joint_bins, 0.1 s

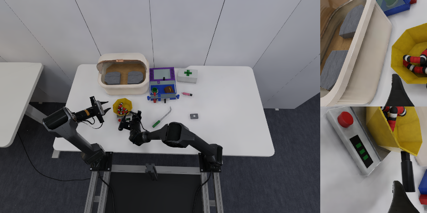R joints 78 136 -83 -82 52 65, 262 140 76, 80 19 -57, 60 -37 72, 35. L joints 37 101 -30 94 -60 17, 311 306 137, 64 -59 -49, -74 -31 -60, 35. Camera -175 -42 1079, 45 2 -89, 1 -100 -2

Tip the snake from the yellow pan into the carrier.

126 130 126 127 127 128 92 128 128 128 128 128 128 93
